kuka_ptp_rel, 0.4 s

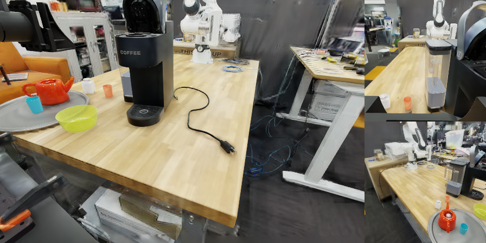R joints 17 76 32 40 4 0, 398 114 245, 97 24 -6, 24 -97 0, 45. Camera 130 -445 323, 73 46 -51, 54 -84 2

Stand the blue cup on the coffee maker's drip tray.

PTP_REL {A1 8.63, A2 3.05, A3 -4.44, A4 7.23, A5 7.47, A6 0.28}
GRIP(58.3)
